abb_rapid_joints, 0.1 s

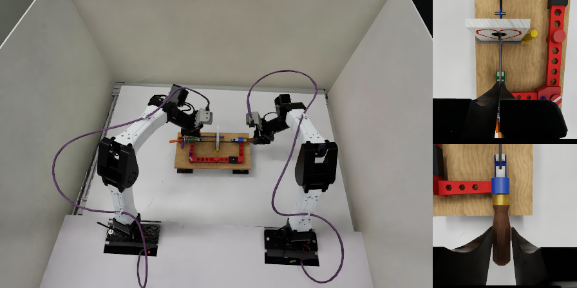R joints 6 119 96 -63 -45 -83, 393 -167 99, -2 71 -70, 100 2 -1, 26. L joints -21 112 97 -54 39 60, 382 73 140, 3 -69 -72, -100 -4 0, 2. Camera -108 -23 984, 47 2 -88, 5 -100 0
T_ROB_R: MoveAbsJ [6.3,118.7,95.8,-63.5,-44.7,-83.2], vmax, fine, tool0;
T_ROB_R: g_MoveTo 25.8;
T_ROB_L: MoveAbsJ [-21.2,112.1,97.2,-53.6,38.9,59.9], vmax, fine, tool0;
T_ROB_L: g_MoveTo 1.5;

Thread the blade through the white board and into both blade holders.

T_ROB_R: g_MoveTo 13.7;
T_ROB_L: MoveAbsJ [-23.3,114.0,97.3,-48.9,39.6,55.9], vmax, fine, tool0;
T_ROB_L: g_MoveTo 0.0;
